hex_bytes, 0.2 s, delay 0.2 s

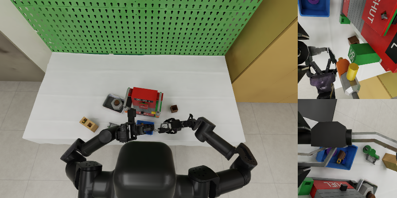R 142 1103 276, -72 70 5, -12 -19 97, 56. L 25 979 249, 69 64 34, 72 -66 -22, 44. Camera 1249, 2 91 42, 100 -2 0

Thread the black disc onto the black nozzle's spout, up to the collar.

800800800800800800DC27E1801831800800800FFF
